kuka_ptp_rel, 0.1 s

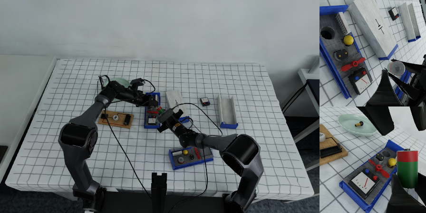R joints 45 107 -50 25 -32 -35, 374 20 106, 78 49 -39, 61 -73 30, 26. L joints -10 104 -79 -54 58 30, 390 74 164, 17 -72 -68, -34 -69 64, 48. Camera -133 21 928, 55 2 -83, 5 -100 1

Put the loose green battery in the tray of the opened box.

R: PTP_REL {A1 -0.10, A2 -0.06, A3 -0.07, A4 -0.01, A5 0.28, A6 0.07}
R: GRIP(18.7)
L: GRIP(47.8)
